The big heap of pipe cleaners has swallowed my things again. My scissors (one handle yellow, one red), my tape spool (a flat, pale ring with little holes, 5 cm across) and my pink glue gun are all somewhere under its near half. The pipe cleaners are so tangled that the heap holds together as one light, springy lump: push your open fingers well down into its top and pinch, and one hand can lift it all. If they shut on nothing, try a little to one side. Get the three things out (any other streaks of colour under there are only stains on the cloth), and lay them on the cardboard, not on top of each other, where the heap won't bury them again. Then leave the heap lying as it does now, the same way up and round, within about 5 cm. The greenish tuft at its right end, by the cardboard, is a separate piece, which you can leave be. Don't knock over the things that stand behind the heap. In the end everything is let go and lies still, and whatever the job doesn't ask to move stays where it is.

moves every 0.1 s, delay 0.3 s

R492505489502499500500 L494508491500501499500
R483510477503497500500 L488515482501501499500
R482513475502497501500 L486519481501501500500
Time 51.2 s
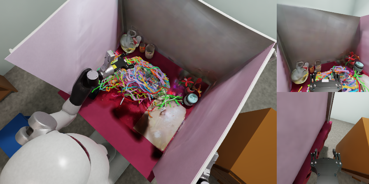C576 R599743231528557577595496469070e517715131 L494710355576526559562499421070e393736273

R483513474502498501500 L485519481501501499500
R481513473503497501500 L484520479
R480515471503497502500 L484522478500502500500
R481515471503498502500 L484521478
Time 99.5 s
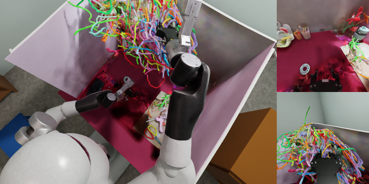C576 R528628350489540591597525501028e528636219 L494770324554570547566500425062e384734275

L484505521499492501505
L488504516499493501500
L493502509500496501500
L495502507500497500500
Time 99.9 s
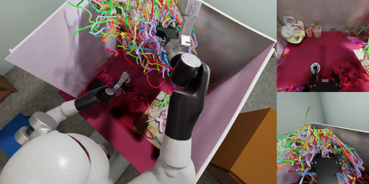C576 R528628350489540591597525501028e528636219 L487771335546571554576500435065e383734274

L494502509500497500500
L493502509499497500500
L494501507499497500500
L495501507500497500500
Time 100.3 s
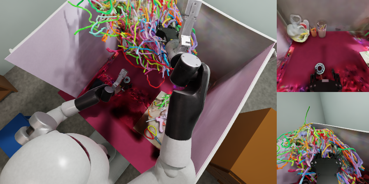C576 R528628350489540591597525501028e528636219 L483772340542572556580500440067e384734274

L496502506500498500500
L496501506500497500500
L496501507
L498501504
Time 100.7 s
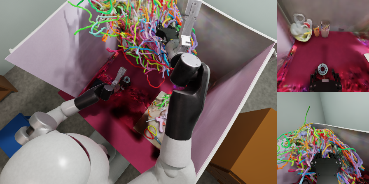C576 R528628350489540591597525501028e528636219 L481773342540572557582500443067e384734274

hold
hold
hold
hold
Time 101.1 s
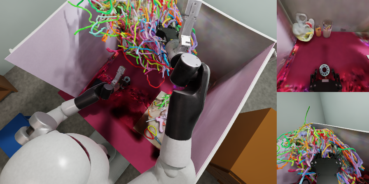C576 R528628350489540591597525501028e528636219 L480773344538572558583500445067e384734274

L504509505
L508517509
L506516505
L503512500
L502507498500500500460
L501502498500500501460
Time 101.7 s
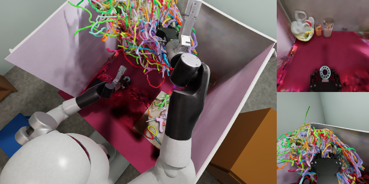C576 R528628350489540591597525501028e528636219 L481777347538572558584500445067e385734276

L501502497499500501460
L501503497499500501460
L500503498499500500460
L500503498500501500460
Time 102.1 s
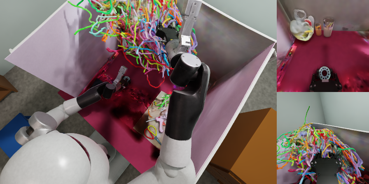C576 R528628350489540591597525501028e528636219 L482779347538572559584500446050e386734276

L500494498
L499485498
L500473501
L501465502
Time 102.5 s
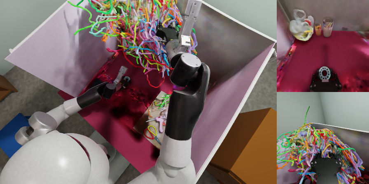C576 R528628350489540591597525501028e528636219 L482779347538572558584500445050e386734276

L503475502
L504489502
L502497501
L501497502
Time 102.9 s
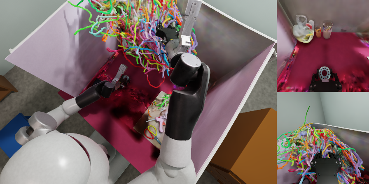C576 R528628350489540591597525501028e528636219 L481770346537573558583501445050e387734276

L501497502
L501497502
L501498501
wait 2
L503498489500503500490
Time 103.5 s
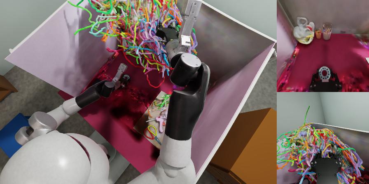C576 R528628350489540591597525501028e528636219 L482769347538572558583500445050e387734276

L506496477500507499490
L507499468500510500490
L506500466501511501490
L507500465501512500490
L506501465500512500490e483494504
L506501466500511500490
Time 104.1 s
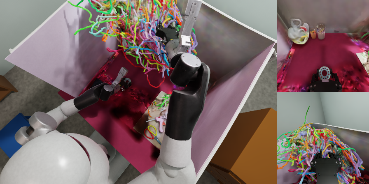C576 R528628350489540591597525501028e528636219 L485767337545571554577499437050e384734275

L507500466501511500490
L508501465501511501490
L508501465500512501490
L508501466500512500490e493494510
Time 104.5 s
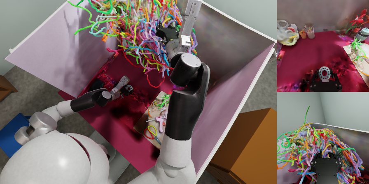C576 R528628350489540591597525501028e528636219 L489766323554570546566499425050e378732276

L507502467500512501490
Re499495497 L509502467500512501490
Re499495497 L510501467501512500490
R500511502498499497490 L509501466501512501490
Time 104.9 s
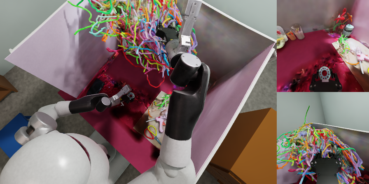C576 R528628350489540591597525501028e528636219 L493766309561570537552499415050e375731277

R496524504496498496490 L509502467500512501490
R492534506494497496490 L510502467500513500490e505495513
R491536506494497495490 L510502468500513501490e506495514
R491537506493497495490 L510502468501512501490
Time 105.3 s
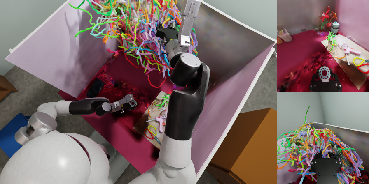C576 R528631350489541590597523501028e528636219 L497766295566570526536500407050e376730280

R491537506493497495490 L510502467501512501490
R492537507493497495490 L510503465500513501490
R492537506493497495490 L511502467500513501490
R492537506493497495490 L511502468500512501490
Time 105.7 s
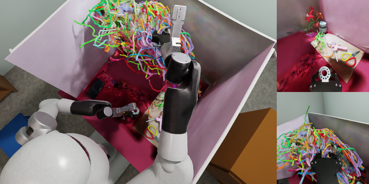C576 R525645353489550586599516504028e527638221 L501767281570571513519500402050e379728284

R492537506493497495490 L511502467500512500490
R493537506494497495490 L511504467500512500490e518496512
R493537506494497494490 L511505468500512501490e520495512
R492537505493497495490 L507516479501508501490
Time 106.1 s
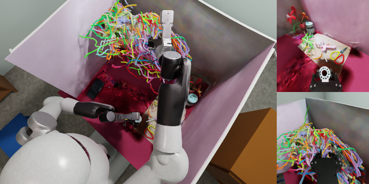C576 R523659355490559580599508507028e524640226 L506767267570571500501500400050e384728287

R490536504493497495490 L503527490501503500490
R490536501494497495490 L499527496
R488535499495498496490 L498521498
R487535497495498496490 L499512498500501501514
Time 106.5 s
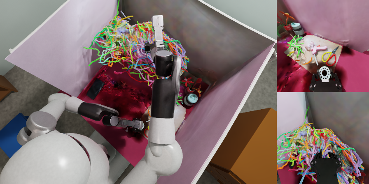C576 R520674357492566574599501511028e520644230 L510772257570571491488500401050e390727290

R484535496496497497490 L498505498500501501514
R484534494496498497490 L499501498500500500511
R484533491496499498490 L499501499
R483532489497499499490e512515497 L497491498
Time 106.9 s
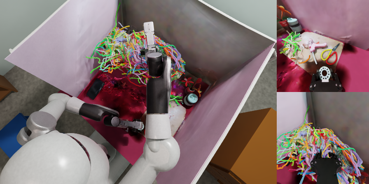C576 R515687357494572569599495514028e519647232 L510778256569571491487500401055e390727290

R482532488497499499490e512516497 L495480498
R483534489497498500490 L494476493500504501500
R484535490 L494477487501508502500
R489537491 L497482481501512503500
